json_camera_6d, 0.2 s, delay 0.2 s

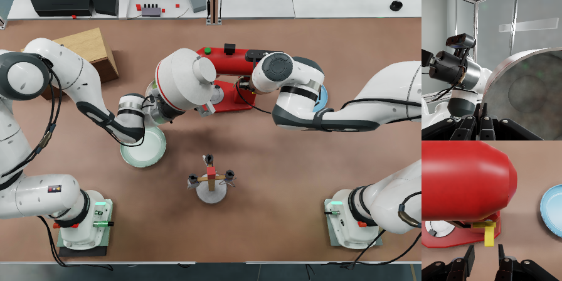R 169 -196 946, 4 -7 100, 100 5 -4, 36. L -27 -151 817, 74 -19 -65, -67 -30 -68, 4. Camera 1058, -1 -36 -93
{"right": {"position": [0.169, -0.196, 0.946], "rotation": [0.050, -0.996, -0.068, 0.998, 0.053, -0.035], "gripper": 0.036}, "left": {"position": [-0.027, -0.151, 0.817], "rotation": [0.065, -0.932, 0.356, -0.671, -0.305, -0.676], "gripper": 0.004}}

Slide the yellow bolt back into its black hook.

{"right": {"position": [0.173, -0.201, 0.984], "rotation": [0.059, -0.996, -0.069, 0.997, 0.061, -0.038], "gripper": 0.036}, "left": {"position": [-0.027, -0.151, 0.817], "rotation": [0.065, -0.932, 0.356, -0.672, -0.304, -0.675], "gripper": 0.000}}
